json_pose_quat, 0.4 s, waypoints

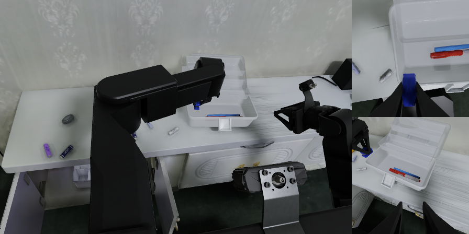R 507 -286 516, 77 28 -57, 34 -94 0, 29. L 641 -69 447, 19 -3 -98, -18 -98 -1, 16. Base. Camera 81 193 1022, 64 -22 -73, -20 -97 12
{"right": {"position": [0.507, -0.286, 0.516], "rotation": [0.079, -0.873, -0.153, -0.456], "gripper": 0.029}, "left": {"position": [0.641, -0.069, 0.447], "rotation": [0.004, 0.991, -0.090, 0.097], "gripper": 0.016}, "base": [0.000, 0.000, 0.000]}

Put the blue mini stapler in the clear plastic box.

{"right": {"position": [0.507, -0.287, 0.516], "rotation": [0.080, -0.875, -0.146, -0.455], "gripper": 0.030}, "left": {"position": [0.658, -0.084, 0.399], "gripper": 0.000}, "base": [0.000, 0.000, -0.002]}
